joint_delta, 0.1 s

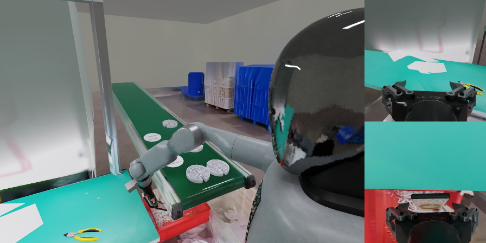R joints -145 -82 37 43 88 -33 -42, 634 -358 97, 4 -34 -94, 86 -47 21, 99. L joints 73 -45 -48 -121 -50 33 5, 536 315 379, 93 -27 -26, -27 -96 1, 101. Camera 107 344 860, 41 -86 -31, -90 -43 0

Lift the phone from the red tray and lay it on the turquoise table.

R488502500486500503498501
